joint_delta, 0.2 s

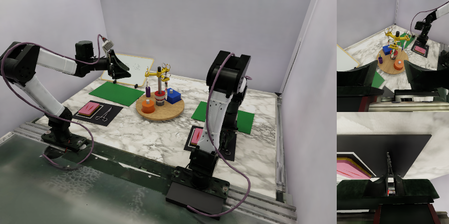R joints -8 108 62 -56 2 -11, 227 -349 17, -21 0 -98, 6 -100 -1, 17. L joints -3 69 33 30 52 0, 331 157 224, 58 -81 -7, -80 -59 9, 87. Camera -473 -370 673, 75 29 -59, 37 -93 0

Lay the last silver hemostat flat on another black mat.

R504509507510503505483 L500500500500500500501
